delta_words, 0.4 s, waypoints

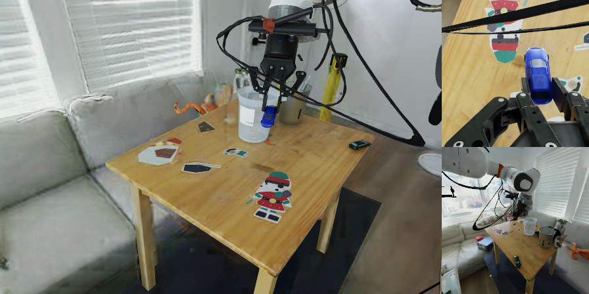R 123 272 635, -14 90 -41, -94 1 33, 32. Camera 420, 0 52 85, 100 0 0

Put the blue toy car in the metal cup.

R right 60 up 62 away 120 tipaway 20 cw 17 tipright 10 close 32
